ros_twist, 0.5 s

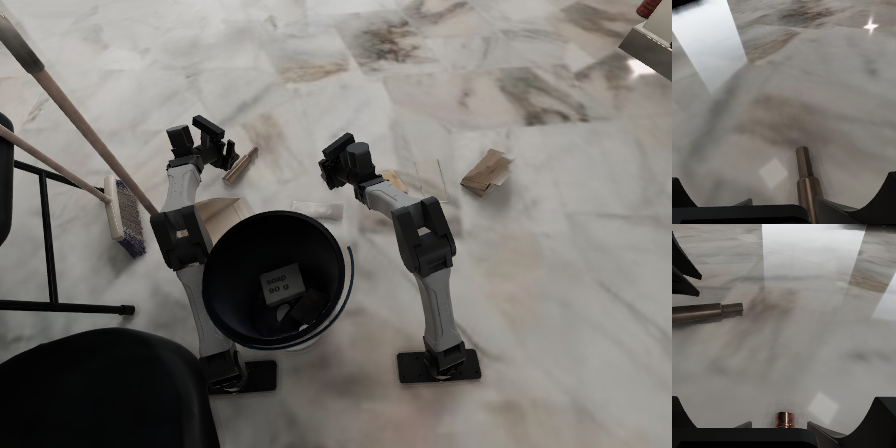R 564 -8 65, 71 58 -41, 64 -77 2, 51. L 658 310 69, 76 -48 -44, -58 -80 -14, 59. Camera -95 -13 951, 47 0 -88, -5 -100 -2

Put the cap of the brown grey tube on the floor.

right_twist: {linear: {x: 0.000, y: 0.000, z: -0.002}, angular: {x: 0.00, y: 0.00, z: 0.00}}
right_gripper: {position: 0.050}
left_twist: {linear: {x: 0.000, y: 0.000, z: 0.000}, angular: {x: 0.00, y: 0.01, z: 0.00}}
left_gripper: {position: 0.058}
